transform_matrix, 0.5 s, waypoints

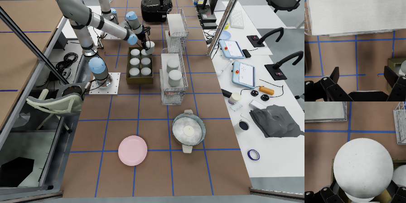R 379 -48 140, 35 1 -94, 3 -100 0, 87. L 518 233 353, 4 0 -100, -3 -100 0, 87. Camera 427 -1134 1008, 0 49 -87, 100 -1 -1
right matrix: 0.937 0.030 0.349 0.379 0.028 -1.000 0.009 -0.048 0.349 0.001 -0.937 0.140; gripper: 0.087
left matrix: 0.999 -0.028 0.044 0.518 -0.028 -1.000 -0.004 0.233 0.044 0.003 -0.999 0.353; gripper: 0.087

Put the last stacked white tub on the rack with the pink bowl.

right matrix: 0.937 0.030 0.348 0.381 0.028 -1.000 0.010 -0.048 0.348 0.001 -0.937 0.134; gripper: 0.088
